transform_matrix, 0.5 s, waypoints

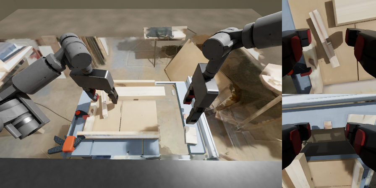R 544 -267 72, 1 1 -100, -100 7 -1, 106. L 634 229 59, 20 -3 -98, -19 -98 -1, 106. Base. Camera 137 0 740, 62 1 -78, 1 -100 0
right matrix: -0.072 -0.997 0.007 0.544 -0.997 0.072 0.009 -0.267 -0.009 -0.007 -1.000 0.072; gripper: 0.106
left matrix: 0.962 -0.189 0.199 0.634 -0.187 -0.982 -0.028 0.229 0.201 -0.010 -0.980 0.059; gripper: 0.106
base: 0.000 0.000 0.000

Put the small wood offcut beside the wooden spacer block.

left matrix: 0.962 -0.188 0.200 0.639 -0.187 -0.982 -0.023 0.231 0.200 -0.015 -0.980 0.039
